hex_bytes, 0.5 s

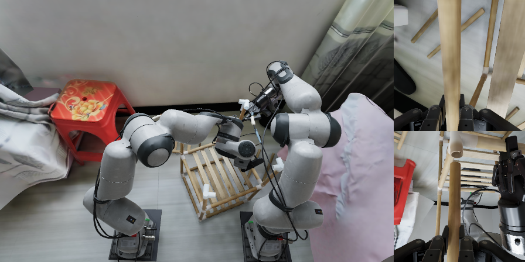R 250 891 649, -75 35 -57, 59 -3 -80, 18. L 282 1057 543, 19 89 42, -87 35 -34, 21. Camera 1345, 1 84 54, 100 -2 0

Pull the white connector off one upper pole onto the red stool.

93E5E480F9908CF689FFE7F67FA7928017FD8057B5
